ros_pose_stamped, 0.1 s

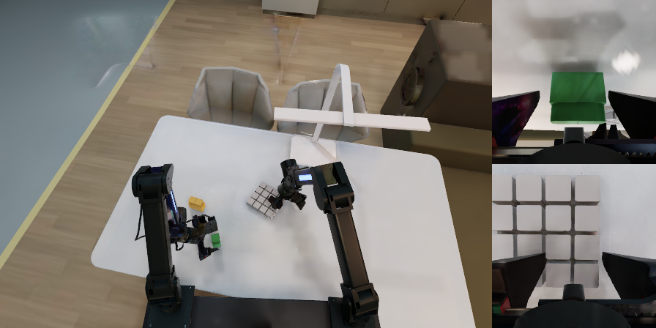R 456 -58 23, 16 29 -95, 86 -51 -1, 66. L 252 184 29, 20 -64 -74, 95 30 0, 84. Camera -121 33 1109, 56 4 -83, 6 -100 0
right_pose: {position: {x: 0.4561, y: -0.0584, z: 0.0231}, orientation: {x: -0.858, y: -0.486, z: -0.141, w: 0.087}}
right_gripper: {position: 0.0658}
left_pose: {position: {x: 0.2522, y: 0.1836, z: 0.0293}, orientation: {x: 0.550, y: 0.754, z: -0.212, w: 0.290}}
left_gripper: {position: 0.0840}

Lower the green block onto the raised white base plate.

right_pose: {position: {x: 0.4559, y: -0.0582, z: 0.0217}, orientation: {x: -0.858, y: -0.486, z: -0.142, w: 0.087}}
right_gripper: {position: 0.0655}
left_pose: {position: {x: 0.2525, y: 0.1846, z: 0.0291}, orientation: {x: 0.551, y: 0.754, z: -0.210, w: 0.290}}
